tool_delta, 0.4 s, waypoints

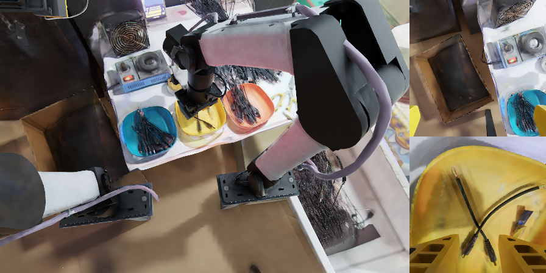R 19 522 307, -2 100 3, 81 0 58, 33. L -273 251 318, -9 88 47, 99 3 13, 94. Camera 567, 7 92 40, 100 -8 0

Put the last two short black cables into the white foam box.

R491501521500495500501 L500500500500500500500
